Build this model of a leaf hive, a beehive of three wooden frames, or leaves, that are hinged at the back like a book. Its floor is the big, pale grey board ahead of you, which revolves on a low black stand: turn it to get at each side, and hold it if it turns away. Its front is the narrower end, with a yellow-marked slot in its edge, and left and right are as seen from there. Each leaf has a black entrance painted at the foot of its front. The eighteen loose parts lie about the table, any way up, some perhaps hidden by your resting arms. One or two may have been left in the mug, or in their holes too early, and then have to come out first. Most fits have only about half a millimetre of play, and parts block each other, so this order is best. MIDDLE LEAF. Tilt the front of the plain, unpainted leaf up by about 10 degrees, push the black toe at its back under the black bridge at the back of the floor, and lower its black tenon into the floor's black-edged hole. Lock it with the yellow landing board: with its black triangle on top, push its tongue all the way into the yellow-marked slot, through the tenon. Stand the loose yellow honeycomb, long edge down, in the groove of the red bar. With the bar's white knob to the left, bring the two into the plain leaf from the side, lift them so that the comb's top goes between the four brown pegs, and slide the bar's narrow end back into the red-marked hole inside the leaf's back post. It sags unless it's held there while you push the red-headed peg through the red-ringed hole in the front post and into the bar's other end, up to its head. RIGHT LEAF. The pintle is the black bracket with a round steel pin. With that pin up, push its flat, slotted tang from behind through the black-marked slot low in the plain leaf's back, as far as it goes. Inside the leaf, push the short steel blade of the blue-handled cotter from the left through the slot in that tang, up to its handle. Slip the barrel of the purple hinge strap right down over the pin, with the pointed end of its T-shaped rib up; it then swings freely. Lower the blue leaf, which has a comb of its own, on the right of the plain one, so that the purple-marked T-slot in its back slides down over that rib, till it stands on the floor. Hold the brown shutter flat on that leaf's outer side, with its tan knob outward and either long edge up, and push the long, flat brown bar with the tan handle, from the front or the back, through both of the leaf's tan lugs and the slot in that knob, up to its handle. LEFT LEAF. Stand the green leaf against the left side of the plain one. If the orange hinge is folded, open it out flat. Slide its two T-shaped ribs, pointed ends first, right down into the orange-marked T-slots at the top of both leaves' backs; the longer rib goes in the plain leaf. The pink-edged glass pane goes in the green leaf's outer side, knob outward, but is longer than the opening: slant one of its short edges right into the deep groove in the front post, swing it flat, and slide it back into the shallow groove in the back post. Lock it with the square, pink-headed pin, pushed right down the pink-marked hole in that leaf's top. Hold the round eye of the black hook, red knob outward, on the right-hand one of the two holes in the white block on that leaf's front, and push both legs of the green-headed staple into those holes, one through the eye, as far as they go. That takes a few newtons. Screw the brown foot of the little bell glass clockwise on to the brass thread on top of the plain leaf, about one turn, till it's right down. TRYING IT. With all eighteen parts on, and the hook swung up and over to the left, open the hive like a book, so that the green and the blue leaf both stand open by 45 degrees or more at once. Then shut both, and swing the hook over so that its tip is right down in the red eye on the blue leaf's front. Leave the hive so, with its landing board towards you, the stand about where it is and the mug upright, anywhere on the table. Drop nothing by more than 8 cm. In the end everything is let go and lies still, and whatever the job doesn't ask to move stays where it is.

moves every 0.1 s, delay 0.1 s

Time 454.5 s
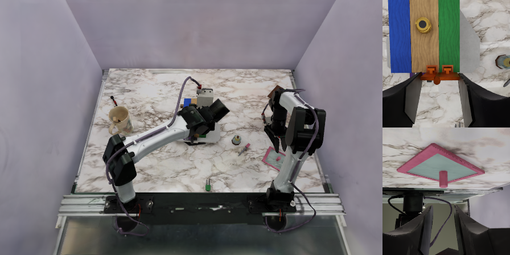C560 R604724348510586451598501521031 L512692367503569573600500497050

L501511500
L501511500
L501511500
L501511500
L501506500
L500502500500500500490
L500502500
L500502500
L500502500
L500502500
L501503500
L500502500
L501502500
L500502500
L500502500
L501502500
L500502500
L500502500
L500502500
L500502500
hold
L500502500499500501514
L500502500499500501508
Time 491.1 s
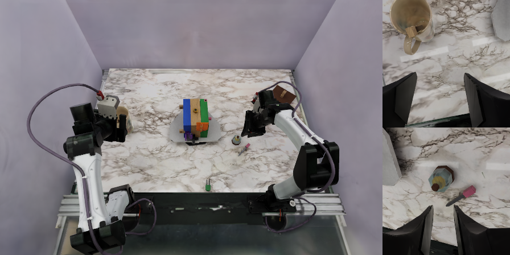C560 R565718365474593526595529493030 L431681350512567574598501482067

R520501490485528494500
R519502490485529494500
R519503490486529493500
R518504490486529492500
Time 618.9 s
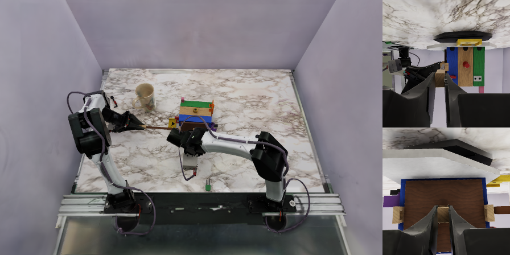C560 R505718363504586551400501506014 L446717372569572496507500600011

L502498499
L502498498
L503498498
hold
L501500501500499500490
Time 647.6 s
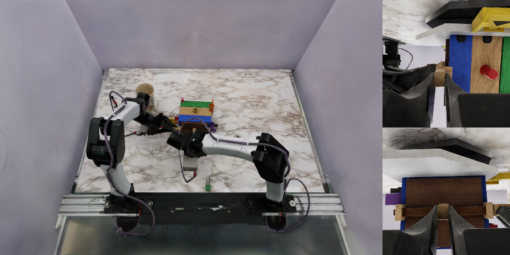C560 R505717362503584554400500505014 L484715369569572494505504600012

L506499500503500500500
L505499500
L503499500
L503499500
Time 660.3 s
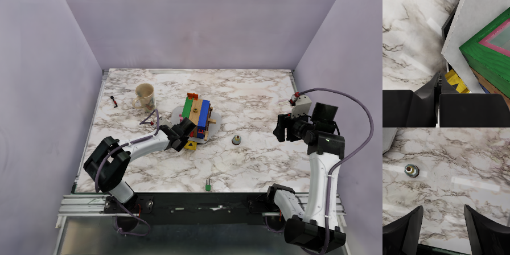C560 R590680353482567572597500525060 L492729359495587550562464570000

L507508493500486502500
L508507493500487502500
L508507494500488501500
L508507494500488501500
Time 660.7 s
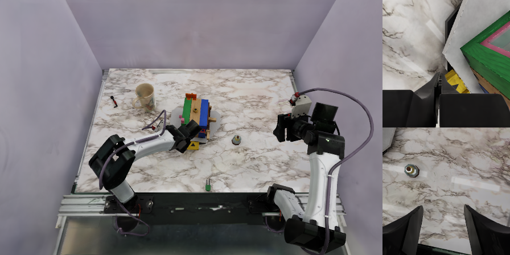C560 R590680353482567572597500525060 L494729358489587548553464577000

L506507495500490502500
L504507496501493502500
L502507497501496502500
L500507498501498502500
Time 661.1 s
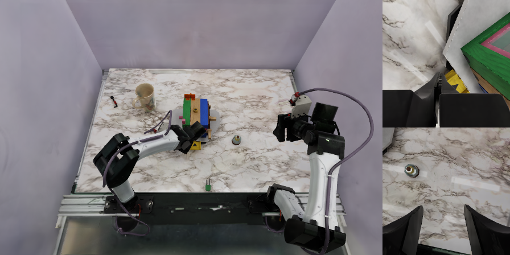C560 R590680353482567572597500525060 L495729357486587547547464581000

L500507498501499503500
L500507498501499503500
L500507498
L500506498
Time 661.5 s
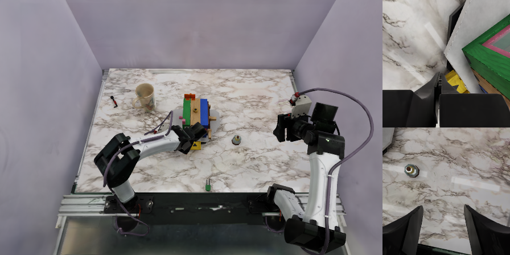C560 R590680353482567572597500525060 L495730357484587548547464581000

L500504499
L500502500
hold
hold
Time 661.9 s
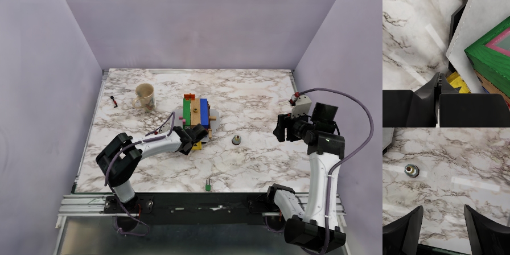C560 R590680353482567572597499525060 L495731356483586547547465581000

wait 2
L493493500
L486487500
L486472500
L486458499500501500500
L482448497501508503527
L477444496502513507527
L471450495503516510523
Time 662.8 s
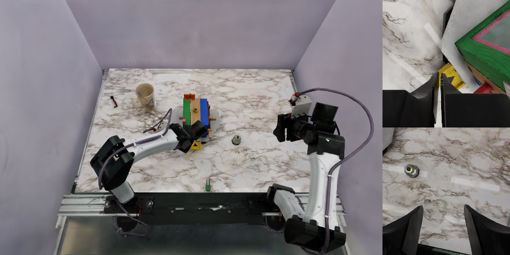C560 R590680353482567572597499525060 L495720356487585551551462577025

L467455494502517513500
L465462504501514513500
L463465514500510513500
L461467522499507512500
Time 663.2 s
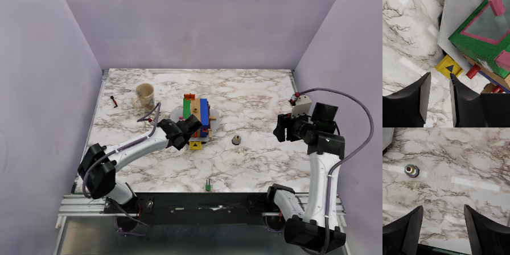C560 R590680353482567572597499525060 L489709356488584553564466569026

L462468522499507511500
L463471519498507510500
L464474517496508510500
L464477516495507509500
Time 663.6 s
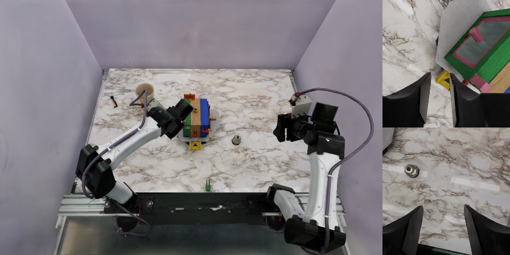C560 R590680353482567572597499525060 L481700364484583554568470567026

L464478516494507508500
L462481516493507508500
L460481517493506508500
L462483515493506507500
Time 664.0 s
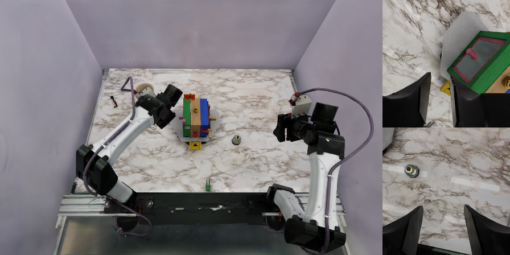C560 R590680353482567572597499525060 L471693371481583552572476566026

L461485516494506506500
L460488516493506506500
L458488519494506505500
L468491514495505504500
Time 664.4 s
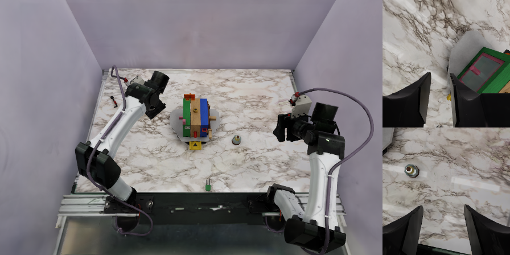C560 R590680353482567572597499525060 L460689378478584549574482565026

L468493513495506504500
L466495514495506504500
L460494519496506503500
L466495515497504503500
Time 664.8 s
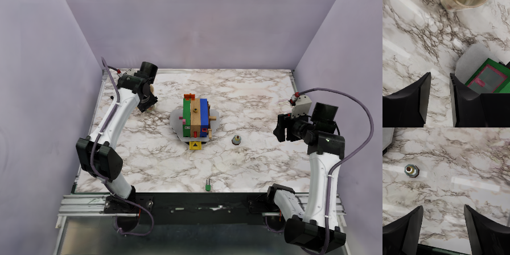C560 R590680353482567572597499525060 L451688384477586546576486564026

L466498515497504503500
L468500517498506503500
L463502523498506503500
L466501518499504502500
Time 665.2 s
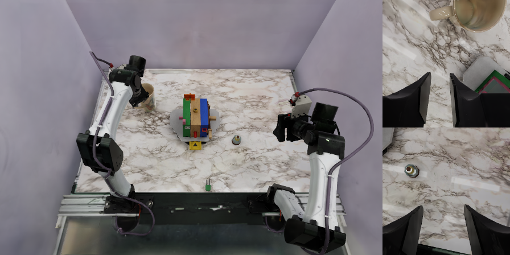C560 R590680353482567572597499525060 L442689389475587543578491562026

L467504522501504502500
L471507524502505502500
L468511530502505502500
L474508526503504501500
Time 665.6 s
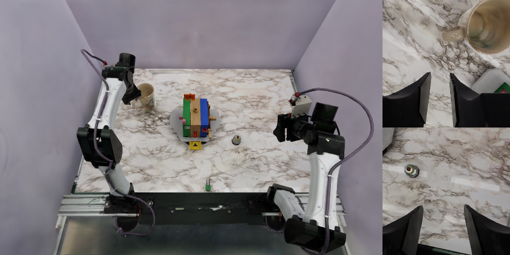C560 R590680353482567572597499525060 L433694395474587541579495561026

L469509525503504502500
L468508524504504502500
L464511528504505502500
L469508523504503502500
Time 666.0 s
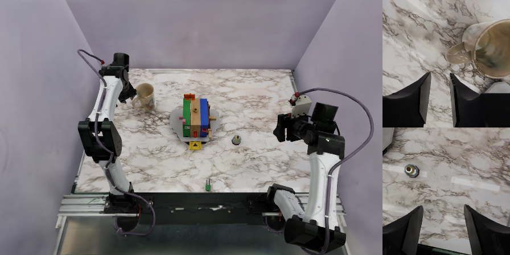C560 R590680353482567572597499525060 L425700401474588541580497560026

L471512524504503502500
L474514524505504502500
L471519527505504502500
L477516521504504502500
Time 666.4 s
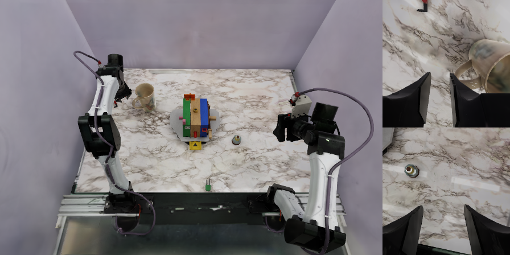C560 R590680353482567572597499525060 L419706407473587542582498558026

L472520519503503502500
L471522517503503502500
L471525518503503502500
L474523513502502502500
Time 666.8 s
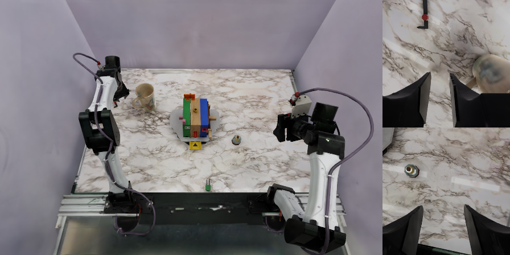C560 R590680353482567572597499525060 L413713412472586543582498557026

L477522509501502501500
L480518507502503501500
L480516507502503501500
L480516505
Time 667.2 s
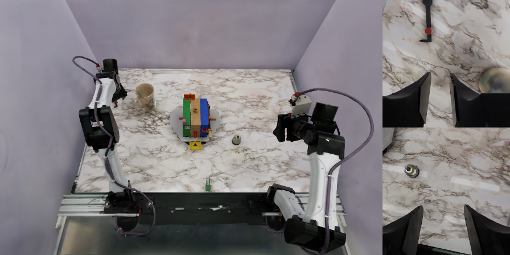C560 R590680353482567572597499525060 L409718415472585544583499555026

L482515504
L484513502
L485511501
L485511501
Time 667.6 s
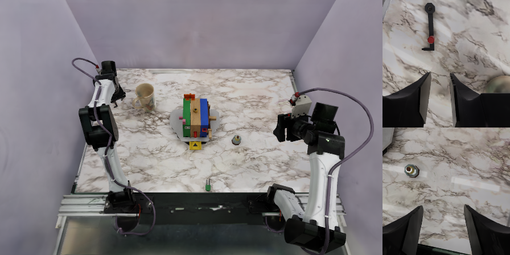C560 R590680353482567572597499525060 L406722416472585544584500555026

L485511501501501501500
L485512500
L487509499
L488506498
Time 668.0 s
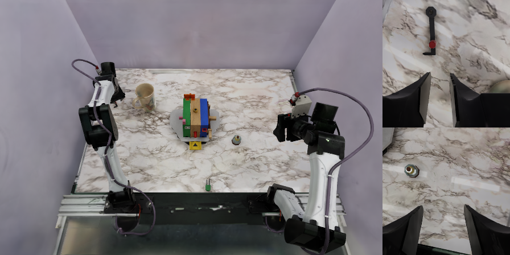C560 R590680353482567572597499525060 L405724417471585545584500554026

L489504498
L490503497
L490504497
L490504497
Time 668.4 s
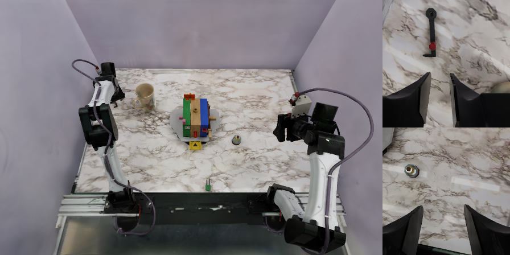C560 R590680353482567572597499525060 L404724417471585545584500554026

L491503497
L494500499
L498499501
L502498501
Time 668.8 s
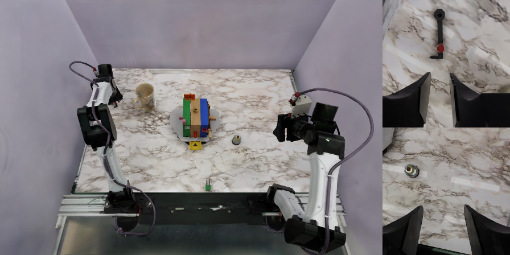C560 R590680353482567572597499525060 L401726416471585544584500555026

L502498501
L502498500
L502498500
L501498500
L501498500
L500498500
L500498500
L500498500
L500498500
L500498500
L499498500
L499498500
L500498499
L500498500
L500498500
L498500501
L498502503
L497504505500499501500
L497505506
L496507508
L494509510501499502500
L493511511501499503500
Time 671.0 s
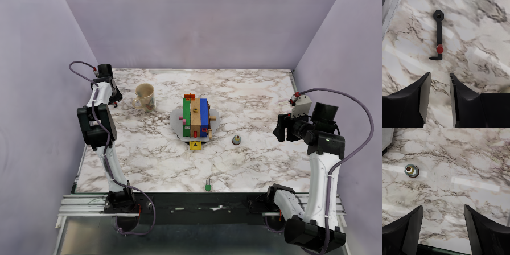C560 R590680353482567572597499525060 L401726417471585545584500554026

L493511511501499503500
L492511512501499503500
L491511512501499503500
L491510513502499503500
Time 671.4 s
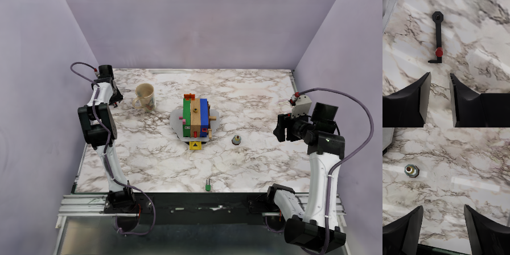C560 R590680353482567572597499525060 L401729417471585544584500554026

L492508512502499503500
L492507512502499503500
L491508512502499503500
L490510513502499503500
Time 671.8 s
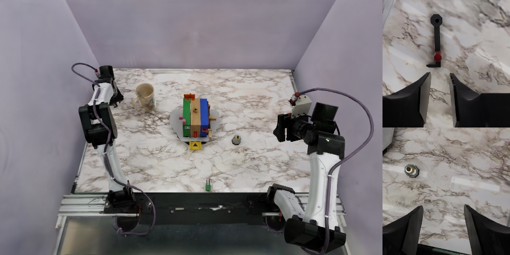C560 R590680353482567572597499525060 L401731419471585544584500554026

L490511513501499503500
L489511513501499503500
L489509512501499503500
L489509510502499503500
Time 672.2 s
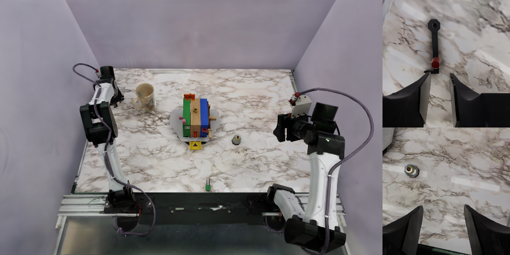C560 R590680353482567572597499525060 L400733420471585544584500554026

L488509510502499503500
L488509510502499503500
L489509509
L491508507
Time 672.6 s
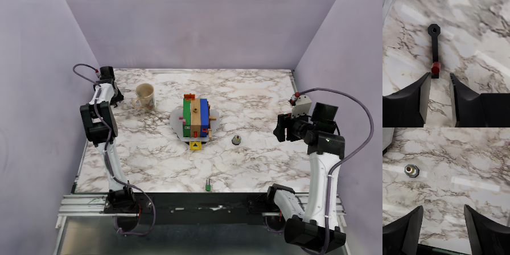C560 R590680353482567572597499525060 L399735421471585545584500555026

L492505507
L492503508501499503500
L492503508
L492503506
